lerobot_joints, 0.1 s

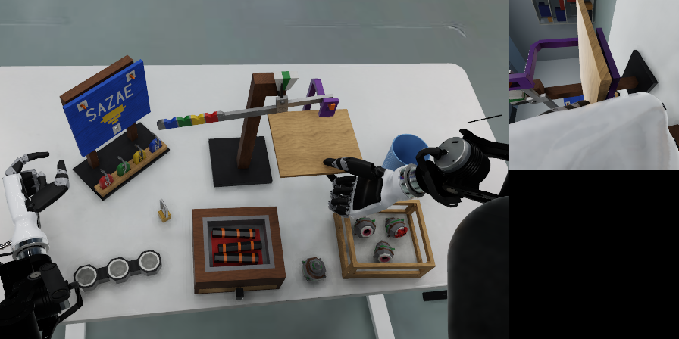R joints 93 -32 -21 86 83 -28 -17, 457 -55 116, 80 56 -20, -19 -8 -98, 6, tips -44 128 181, -48 159 200, -49 123 148, -68 130 137, -88 137 128. L joints -16 35 -42 -61 14 24 -35, 484 424 86, 83 -50 26, 53 84 -8, 25, tips 36 113 189, 39 175 200, 43 125 148, 65 130 140, 85 134 133. Camera 21 201 850, 50 -15 -86, -7 -99 13
{"right_j1.pos": 93.1, "right_j2.pos": -32.2, "right_j3.pos": -21.2, "right_j4.pos": 85.5, "right_j5.pos": 82.5, "right_j6.pos": -27.9, "right_j7.pos": -17.1, "right_grip.pos": 7, "right_thumb_x.pos": -44.3, "right_thumb_y.pos": 127.7, "right_thumb_z.pos": 181.0, "right_index_x.pos": -48.3, "right_index_y.pos": 159.0, "right_index_z.pos": 200.4, "right_middle_x.pos": -49.2, "right_middle_y.pos": 123.4, "right_middle_z.pos": 148.4, "right_ring_x.pos": -68.2, "right_ring_y.pos": 129.8, "right_ring_z.pos": 137.5, "right_little_x.pos": -87.5, "right_little_y.pos": 136.8, "right_little_z.pos": 128.1, "left_j1.pos": -15.6, "left_j2.pos": 35.2, "left_j3.pos": -42.0, "left_j4.pos": -61.1, "left_j5.pos": 14.1, "left_j6.pos": 24.4, "left_j7.pos": -35.1, "left_grip.pos": 26, "left_thumb_x.pos": 36.2, "left_thumb_y.pos": 112.8, "left_thumb_z.pos": 189.1, "left_index_x.pos": 39.0, "left_index_y.pos": 174.8, "left_index_z.pos": 200.4, "left_middle_x.pos": 43.3, "left_middle_y.pos": 125.1, "left_middle_z.pos": 147.8, "left_ring_x.pos": 64.5, "left_ring_y.pos": 130.0, "left_ring_z.pos": 140.3, "left_little_x.pos": 85.5, "left_little_y.pos": 134.2, "left_little_z.pos": 132.9}

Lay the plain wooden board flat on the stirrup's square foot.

{"right_j1.pos": 93.1, "right_j2.pos": -32.0, "right_j3.pos": -21.3, "right_j4.pos": 85.4, "right_j5.pos": 82.6, "right_j6.pos": -28.0, "right_j7.pos": -17.1, "right_grip.pos": 0, "right_thumb_x.pos": -44.3, "right_thumb_y.pos": 127.7, "right_thumb_z.pos": 181.0, "right_index_x.pos": -48.3, "right_index_y.pos": 158.8, "right_index_z.pos": 200.3, "right_middle_x.pos": -49.2, "right_middle_y.pos": 123.4, "right_middle_z.pos": 148.4, "right_ring_x.pos": -68.2, "right_ring_y.pos": 129.8, "right_ring_z.pos": 137.5, "right_little_x.pos": -87.5, "right_little_y.pos": 136.8, "right_little_z.pos": 128.1, "left_j1.pos": -15.6, "left_j2.pos": 35.2, "left_j3.pos": -42.0, "left_j4.pos": -61.1, "left_j5.pos": 14.1, "left_j6.pos": 24.4, "left_j7.pos": -35.1, "left_grip.pos": 31, "left_thumb_x.pos": 36.3, "left_thumb_y.pos": 113.3, "left_thumb_z.pos": 189.0, "left_index_x.pos": 39.1, "left_index_y.pos": 174.0, "left_index_z.pos": 200.3, "left_middle_x.pos": 43.3, "left_middle_y.pos": 125.1, "left_middle_z.pos": 147.7, "left_ring_x.pos": 64.5, "left_ring_y.pos": 130.0, "left_ring_z.pos": 140.3, "left_little_x.pos": 85.5, "left_little_y.pos": 134.2, "left_little_z.pos": 132.9}
